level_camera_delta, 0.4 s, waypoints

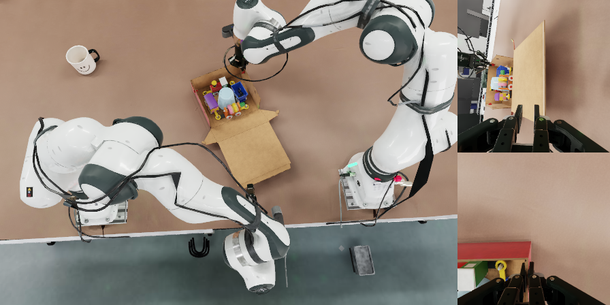R 46 1061 721, 0 100 0, 92 1 40, 6. L 65 1032 193, -3 51 86, 20 85 -49, 20. Camera 1139, -1 95 31, 100 1 0

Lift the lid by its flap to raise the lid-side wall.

R500500500500500500494 L515522497503502499499
